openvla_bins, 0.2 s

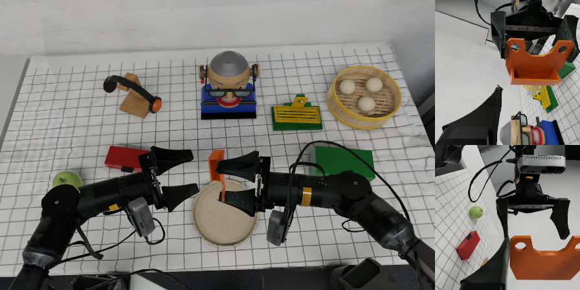R 13 71 534, -99 -7 14, -5 -69 -72, 88. L -54 56 553, 95 -25 18, 5 70 71, 94. Camera 857, -3 -44 -90

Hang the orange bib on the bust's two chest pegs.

128 128 128 128 128 127 209 134 126 129 128 128 128 241
